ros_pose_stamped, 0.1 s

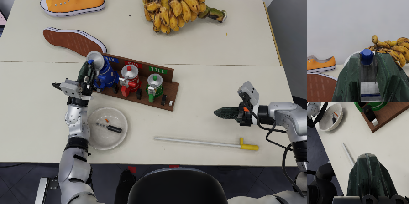R 271 -175 125, 27 82 -51, 67 -54 -52, 0. L 440 211 162, 87 -30 39, -33 -94 2, 15. Camera 79 30 678, 39 -2 -92, -5 -100 0
right_pose: {position: {x: 0.2712, y: -0.1745, z: 0.1245}, orientation: {x: -0.828, y: -0.261, z: -0.289, w: 0.404}}
right_gripper: {position: 0.0000}
left_pose: {position: {x: 0.4405, y: 0.2111, z: 0.1624}, orientation: {x: 0.544, y: -0.084, z: 0.823, w: 0.144}}
left_gripper: {position: 0.0150}

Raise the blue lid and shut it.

right_pose: {position: {x: 0.2712, y: -0.1744, z: 0.1245}, orientation: {x: -0.827, y: -0.261, z: -0.289, w: 0.404}}
left_pose: {position: {x: 0.4499, y: 0.1959, z: 0.1637}, orientation: {x: 0.612, y: -0.103, z: 0.772, w: 0.140}}
left_gripper: {position: 0.0000}
